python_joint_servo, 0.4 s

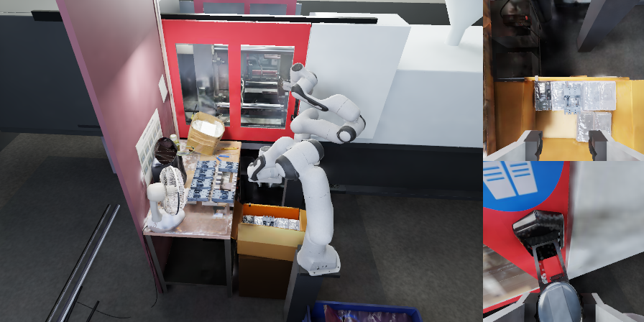R joints -36 -92 0 -163 -29 82 112, 46 -586 465, -16 -48 -86, -94 34 -1, 34. L joints -9 16 -48 -140 20 148 64, 252 6 148, -2 0 -100, -100 4 2, 41. Camera 306 1344 1460, 5 -76 -64, -100 -7 0
right.servo_j([-0.622, -1.601, -0.008, -2.843, -0.515, 1.427, 1.952])
right.gripper.move(0.034)
left.servo_j([-0.149, 0.272, -0.831, -2.436, 0.353, 2.584, 1.123])
left.gripper.move(0.041)

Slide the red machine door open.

right.servo_j([-0.574, -1.343, 0.086, -2.786, -0.421, 1.577, 2.092])
right.gripper.move(0.027)
left.gripper.move(0.042)
